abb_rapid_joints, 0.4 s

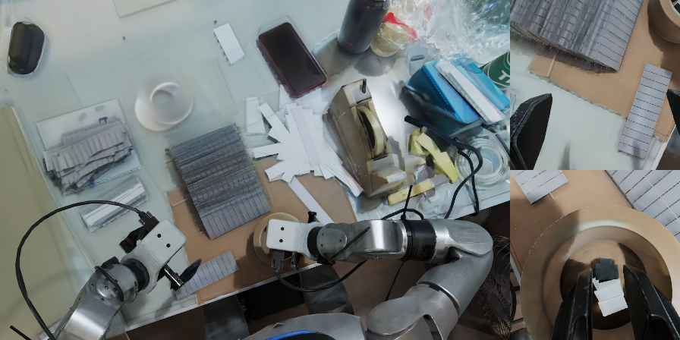R joints -29 -58 41 -49 67 61 -11, 176 -50 26, 25 54 -81, 90 -44 -1, 20. L joints -64 101 -55 -42 -80 45 -22, 217 119 106, 25 -52 -81, -89 -45 1, 82. Camera 157 1 837, 19 -6 -98, -31 -95 0
T_ROB_R: MoveAbsJ [-29.4,-58.5,41.3,-48.6,66.8,60.5,-10.5], vmax, fine, tool0;
T_ROB_R: g_MoveTo 20.3;
T_ROB_L: MoveAbsJ [-64.4,100.7,-55.2,-41.9,-80.3,45.2,-21.7], vmax, fine, tool0;
T_ROB_L: g_MoveTo 81.7;

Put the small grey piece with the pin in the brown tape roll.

T_ROB_R: MoveAbsJ [-35.4,-68.4,27.0,-52.9,89.7,64.2,-12.1], vmax, fine, tool0;
T_ROB_R: g_MoveTo 66.7;
T_ROB_L: g_MoveTo 81.8;
